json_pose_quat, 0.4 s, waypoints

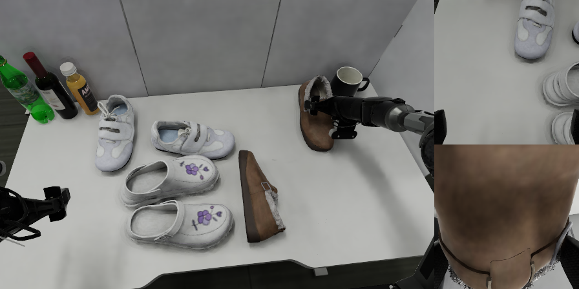R 544 -328 76, 71 14 -69, -4 99 16, 88. L 227 355 251, 61 7 -79, 12 -99 1, 101. Camera 26 43 712, 53 -5 -84, -9 -100 0
{"right": {"position": [0.544, -0.328, 0.076], "rotation": [0.384, 0.010, 0.920, 0.082], "gripper": 0.088}, "left": {"position": [0.227, 0.355, 0.251], "rotation": [0.015, -0.944, -0.058, -0.323], "gripper": 0.101}}

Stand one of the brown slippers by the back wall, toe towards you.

{"right": {"position": [0.548, -0.330, 0.058], "rotation": [0.378, 0.020, 0.922, 0.082], "gripper": 0.050}, "left": {"position": [0.227, 0.355, 0.250], "rotation": [0.016, -0.946, -0.055, -0.320]}}
